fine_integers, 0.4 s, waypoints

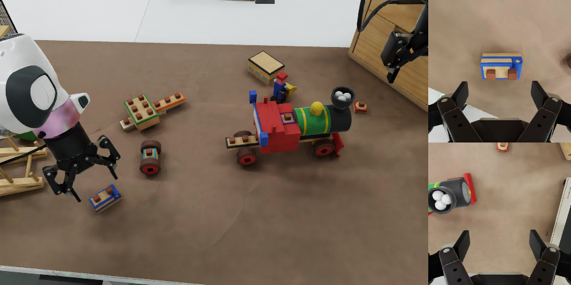R 519 -322 251, 0 -1 -100, 5 -100 1, 80. L 339 314 63, -25 -23 -94, 68 -73 0, 86. Camera -7 -2 703, 61 9 -79, 9 -100 -4
51855,-32220,25114,31309,855,-16,7985,33865,31419,6341,27698,10983,-4837,8563

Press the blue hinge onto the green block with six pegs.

51921,-32174,25142,31398,805,-73,7971,33886,31265,4852,27731,10840,-4853,8533
